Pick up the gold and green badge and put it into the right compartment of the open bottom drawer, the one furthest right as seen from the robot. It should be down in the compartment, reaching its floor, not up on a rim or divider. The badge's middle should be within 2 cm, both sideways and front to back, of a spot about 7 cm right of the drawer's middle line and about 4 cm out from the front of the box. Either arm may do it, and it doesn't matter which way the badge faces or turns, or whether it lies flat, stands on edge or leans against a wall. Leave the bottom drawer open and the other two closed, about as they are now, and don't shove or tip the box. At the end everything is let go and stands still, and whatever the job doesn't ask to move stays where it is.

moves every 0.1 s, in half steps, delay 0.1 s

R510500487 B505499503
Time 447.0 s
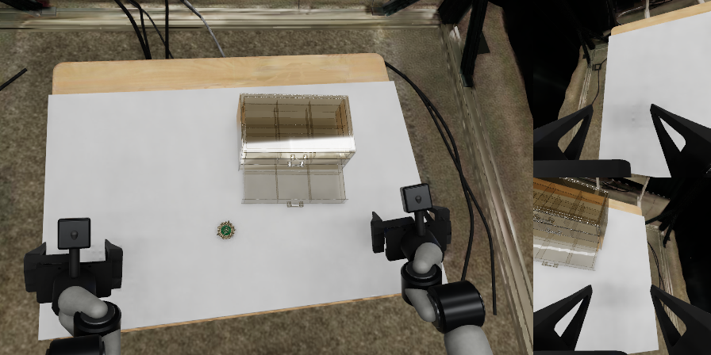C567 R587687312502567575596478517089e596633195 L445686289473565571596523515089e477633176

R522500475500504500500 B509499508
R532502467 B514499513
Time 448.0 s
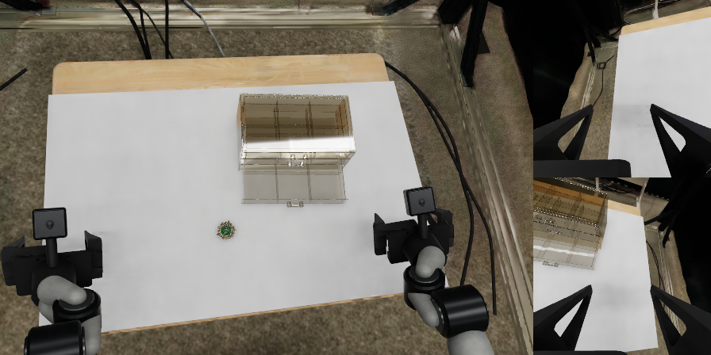C567 R588686311502566575596478517089e598637193 L435686292469565569595523521089e474633181

R529502463498504500500 B518498515
R533502465498506500500 B518498515
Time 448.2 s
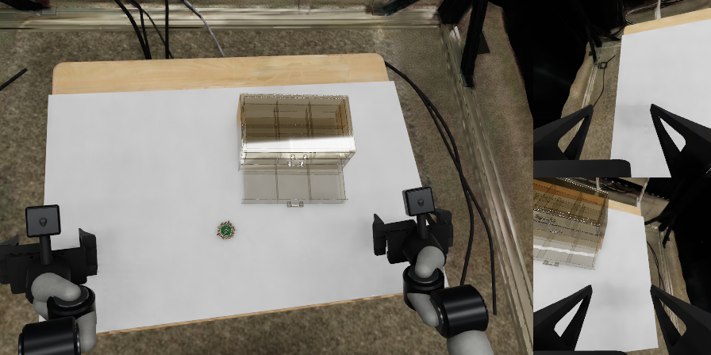C567 R588686310502566575596478517089e598637193 L433686293468565568595523523089e473633182

R531502466 B518498515
R529502466499504498500 B518498515
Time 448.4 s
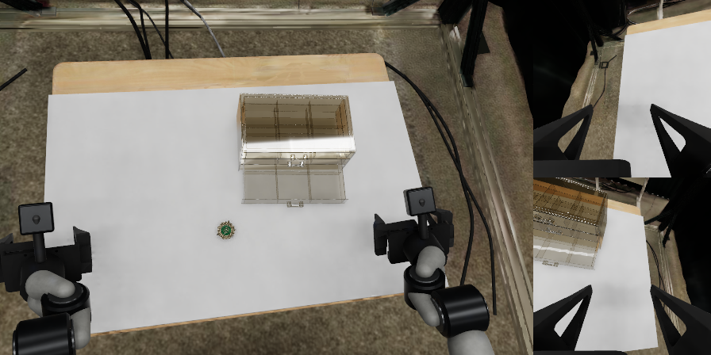C567 R588686311502566575596478517089e598637193 L431686294467565568594523524089e473633184

R530502464499504498500 B518498515
R528502464500504500500 B518498515
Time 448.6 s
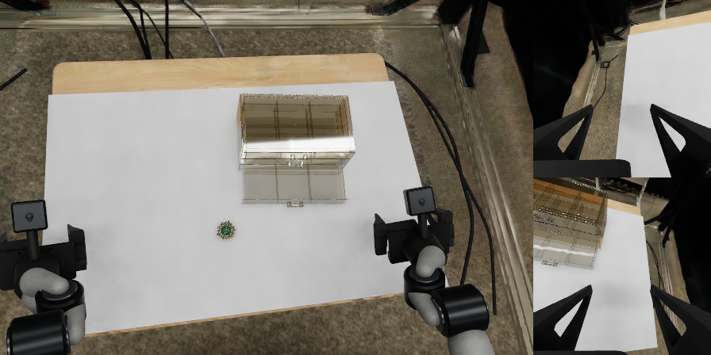C567 R588686311502566575596478517089e598638193 L429686294466565567594523525089e472633185

R531502465498506499500 B518498515
R529502465 B518498515
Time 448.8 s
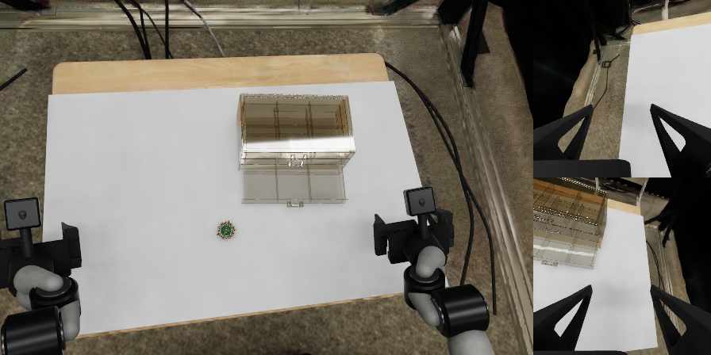C567 R588687310502566575596478516089e598638193 L426686295465565567594523527089e472633186

R516498480 B513499510
R509502490 B508499506
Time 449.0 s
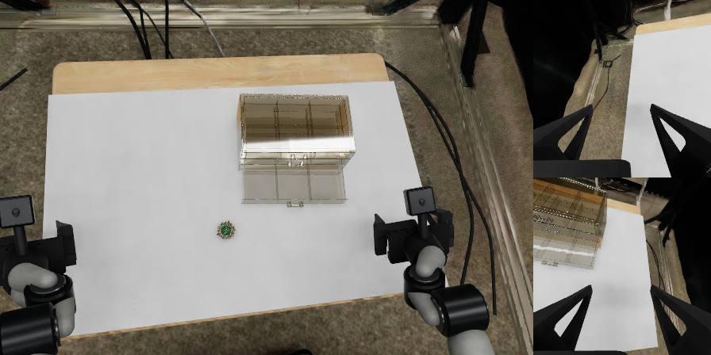C567 R588687311502566575596478516089e598638194 L424686295464565566593523528089e471633187

hold
hold
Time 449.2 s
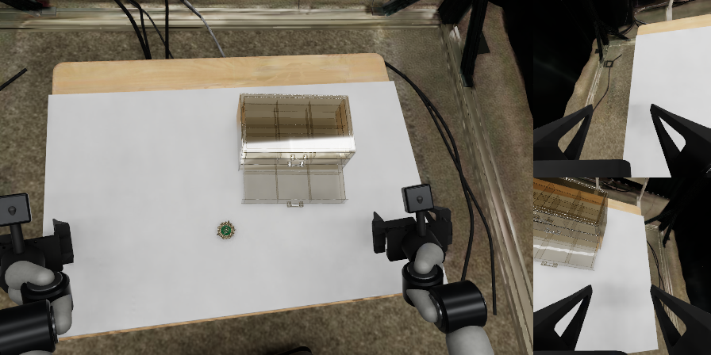C567 R588687312502567575596478517089e597638195 L423686295463565566593523529089e471633188

hold
hold
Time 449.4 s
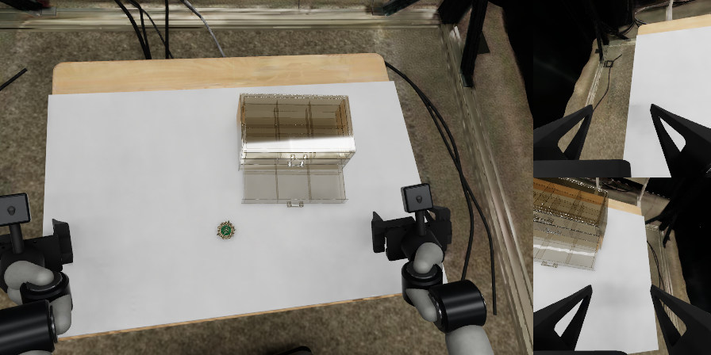C567 R588687312502567575596478517089e597638195 L423686295463565566593523529089e471633188

hold
hold
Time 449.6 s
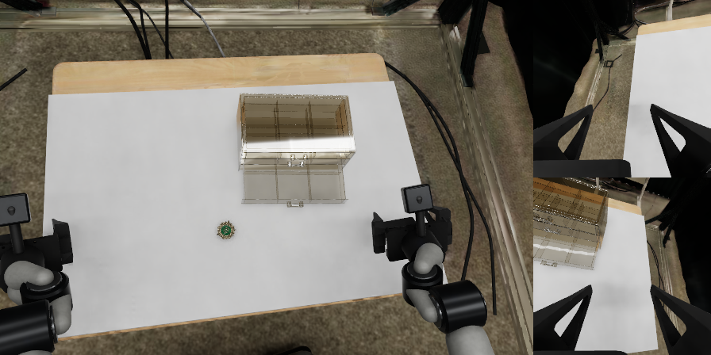C567 R588687312502567575596478517089e598638195 L423686295463565566593523529089e471633188

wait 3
R471502499497496501469
R444504497495492503469
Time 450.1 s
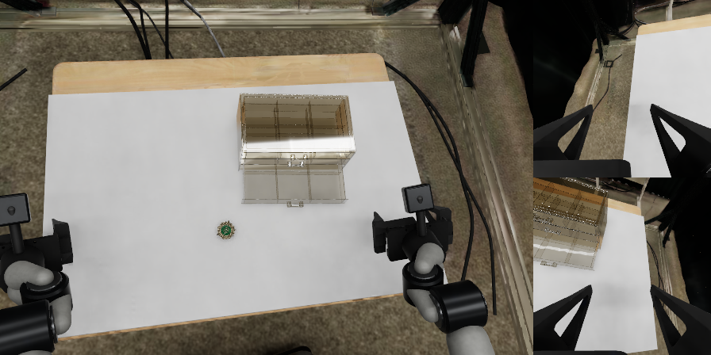C567 R588687311502567574596478517082e598638195 L423686295463565566593523529089e471633188

R409510494490486505483
R400508498490484505500
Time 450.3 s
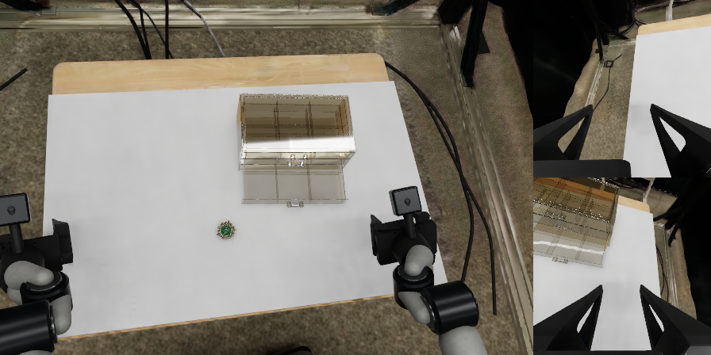C567 R580689310497570572595481523056e597638196 L423686295463565566593523529089e471633188

R393512500488484505500e460510527
R396520498488486505500e453510529
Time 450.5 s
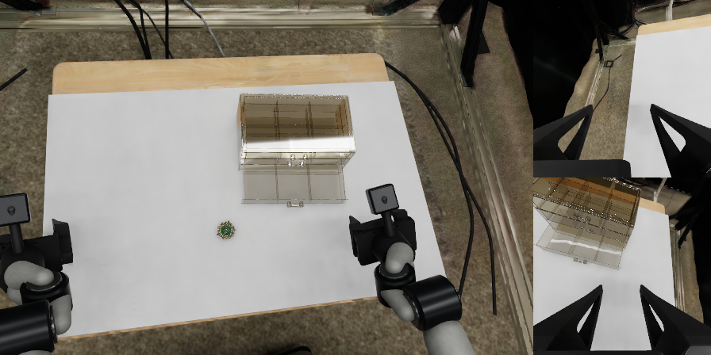C567 R570689309492572569594483529057e595638198 L423686295463565566593523529089e471633188

R392524497486486506500
R392524495486486504500
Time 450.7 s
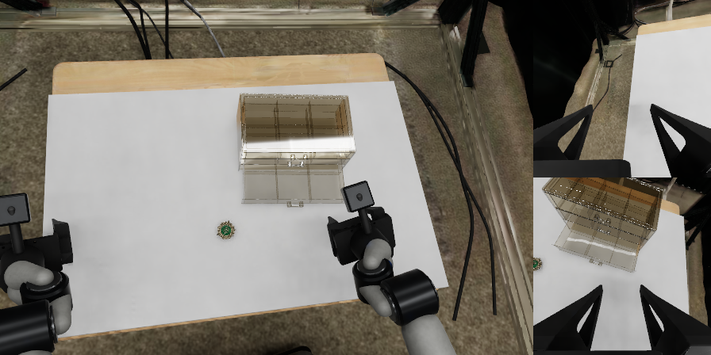C567 R559692309487575565593486535057e591639201 L423686295463565566593523529089e471633188

R396518498489486503500
R394518498487486502500
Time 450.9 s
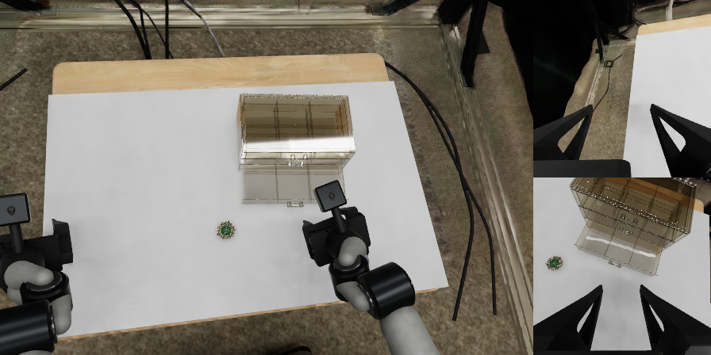C567 R548695308482578560591490541057e587639205 L423686295463565566593523529089e471633188

R394516498487486502500
R392512502489488503500
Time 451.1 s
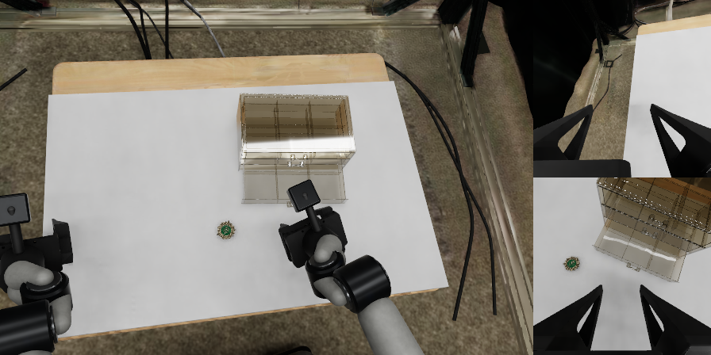C567 R537697307478581554589493546057e583639209 L423686295463565566593523529089e471633188

R391510499487488500500e428492540
R390508497487488500500e424488541
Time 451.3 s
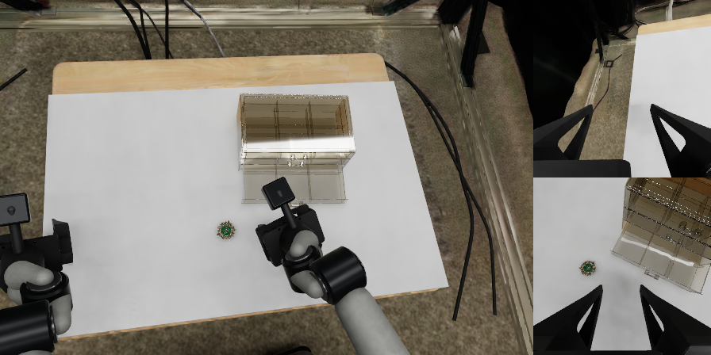C567 R528699306476583550587495550057e578638213 L423686295463565566593523529089e471633188

R392518497491488503500
R404532497493488502500
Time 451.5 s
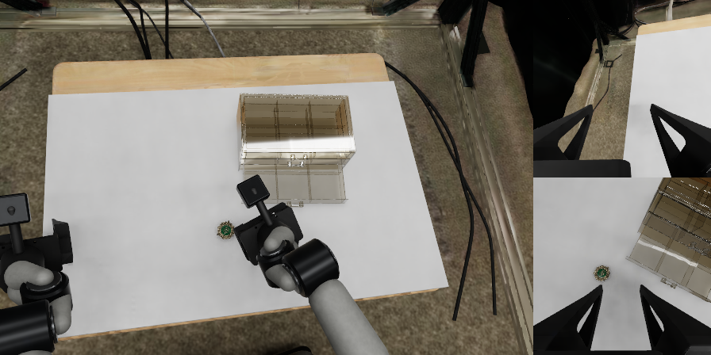C567 R517701306474585545585498553057e571637217 L423686295463565566593523529089e471633188

R446534500496492501500
R475530500
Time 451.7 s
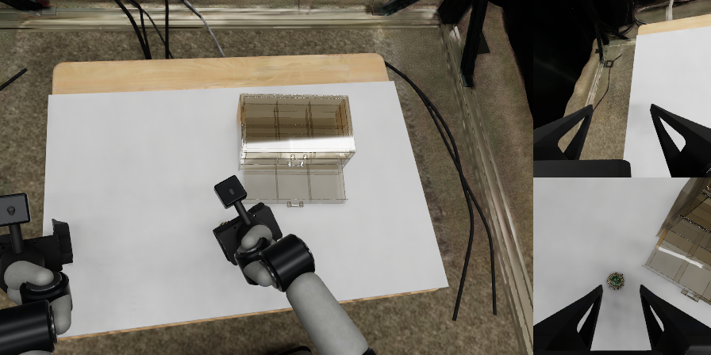C567 R510705305472587542583500556057e566635221 L423686295463565566593523529089e471633188

R492514504
R495504503
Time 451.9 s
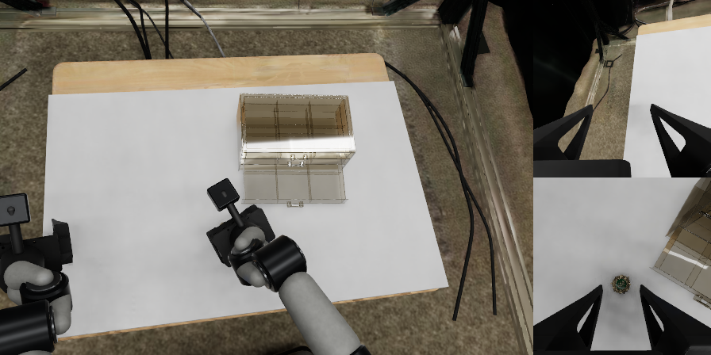C567 R508708305472587541582500557057e564635222 L423686295463565566593523529089e471633188

R492498504
R494496505
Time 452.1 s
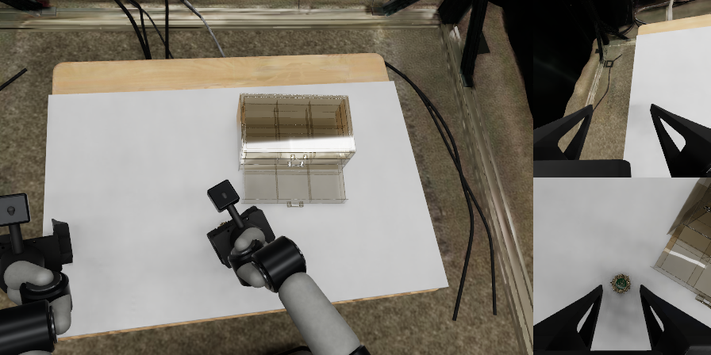C567 R508708305472587541582500557057e564635222 L423686295463565566593523529089e471633188

R495498503
R497498503
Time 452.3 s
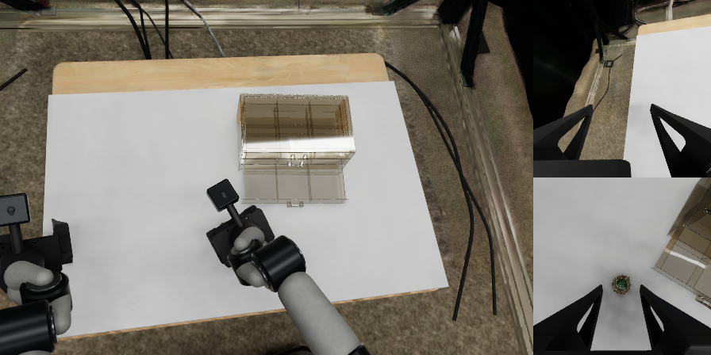C567 R508708305472587541582500557057e564635222 L423686295463565566593523529089e471633188

R497498503
hold
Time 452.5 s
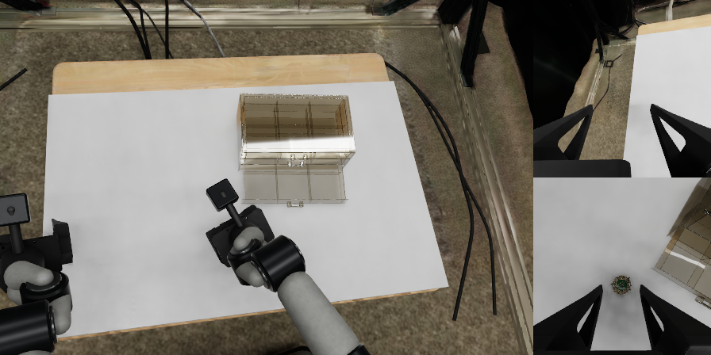C567 R508708305472587541582500557057e564634222 L423686295463565566593523529089e471633188

hold
hold
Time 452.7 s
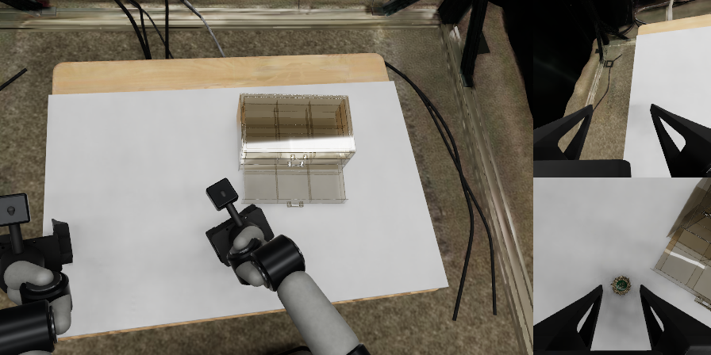C567 R508708305472587541582500557057e564634222 L423686295463565566593523529089e471633188

hold
R500512500
R501522498
R501524496
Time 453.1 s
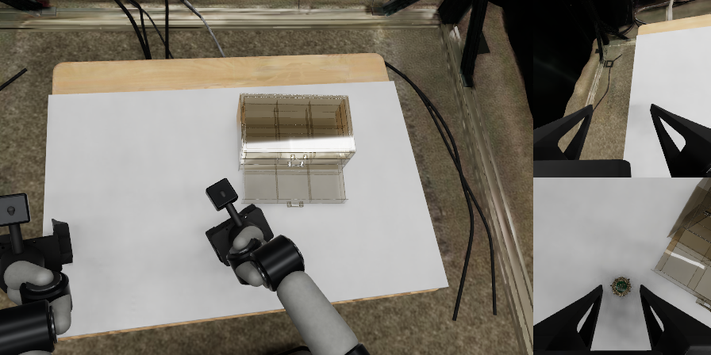C567 R508709306471586541582500557057e563634222 L423686295463565566593523529089e471633188

R501518498
R499508502
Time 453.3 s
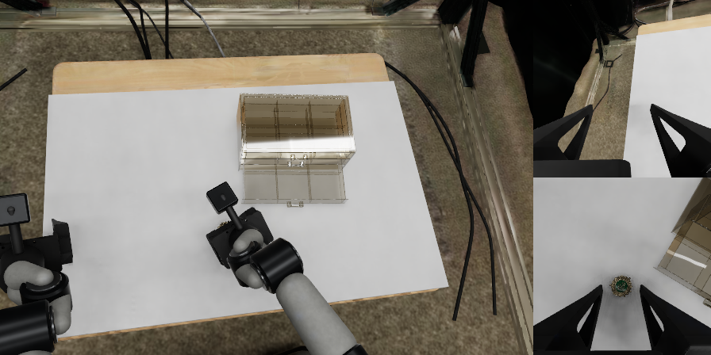C567 R508712305472587541582500557057e563634223 L423686295463565566593523529089e471633188

R499506502
R500510500
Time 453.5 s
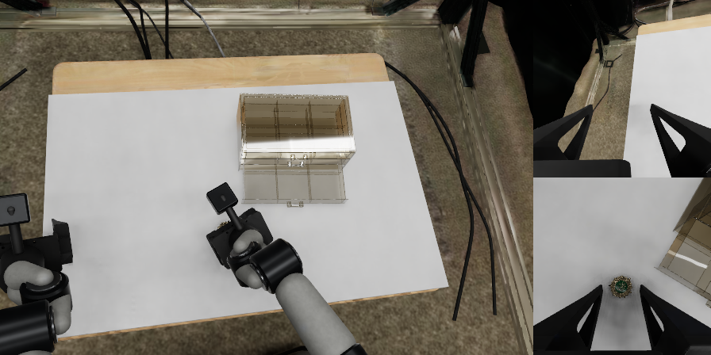C567 R508713305472587541582500557057e563634223 L423686295463565566593523529089e471633188

R501510498
R501510498
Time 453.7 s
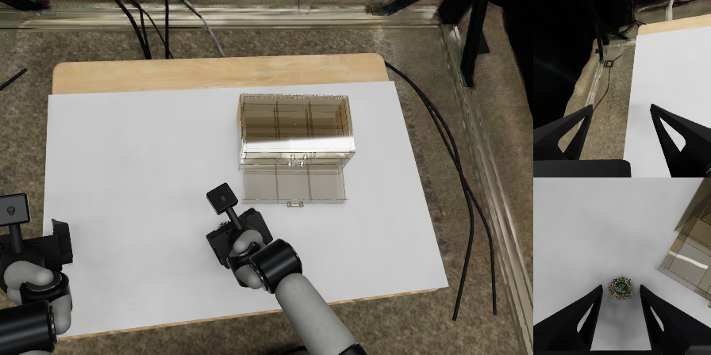C567 R508714305472587541582500557057e562634223 L423686295463565566593523529089e471633188

R499510502
R498508499500500500467
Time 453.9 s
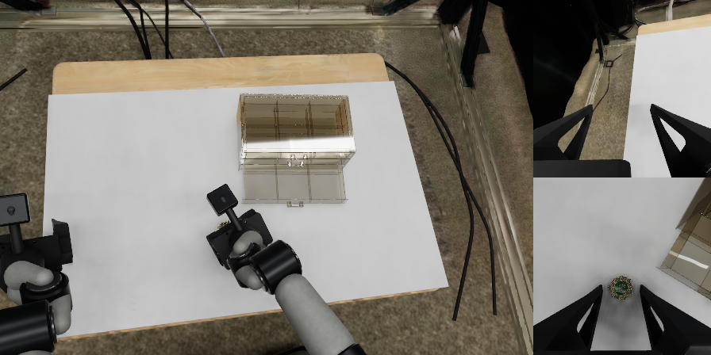C567 R508715305472587541582500557057e562634223 L423686295463565566593523529089e471633188

R498502499500500500467
R497498501500500500481
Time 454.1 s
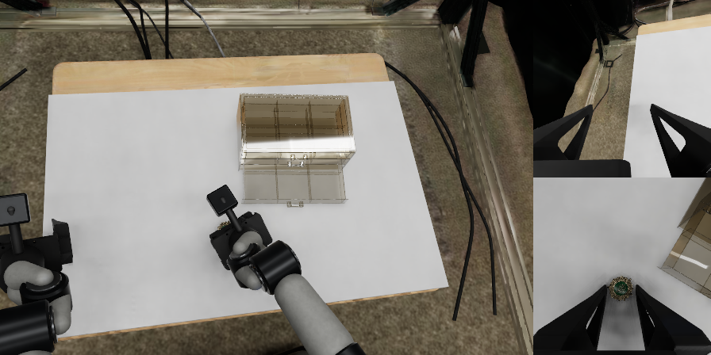C567 R508715305472587541582500557039e562633224 L423686295463565566593523529089e471633188

R500500500500500500491
R500500500500500500491
